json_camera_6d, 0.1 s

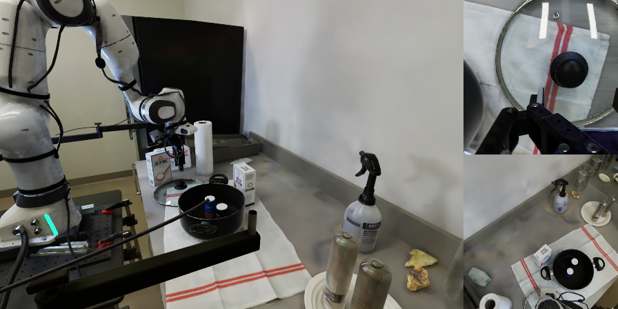R -234 60 1042, 0 94 35, -41 -32 85, 72. Camera 564, 0 -93 -36
{"arm": {"position": [-0.234, 0.060, 1.042], "rotation": [-0.911, 0.145, -0.385, -0.412, -0.323, 0.852], "gripper": 0.072}}

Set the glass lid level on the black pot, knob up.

{"arm": {"position": [-0.235, 0.098, 1.060], "rotation": [-0.911, 0.148, -0.384, -0.412, -0.328, 0.850], "gripper": 0.072}}
